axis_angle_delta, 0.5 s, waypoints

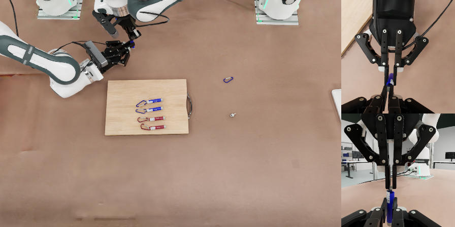R 256 -146 88, -63 77 0, 77 63 -1, 13. L 250 -136 128, -3 3 -100, -77 -64 0, 7. Camera 872 23 1030, -32 0 -95, -1 100 0

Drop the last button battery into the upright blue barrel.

right position: 0.0 0.0 0.0; rotation: 0.69 0.26 0.67 0.1; gripper: 0.0
left position: 0.0 0.1 -0.9; rotation: -0.65 0.75 0.10 0.2; gripper: 0.0
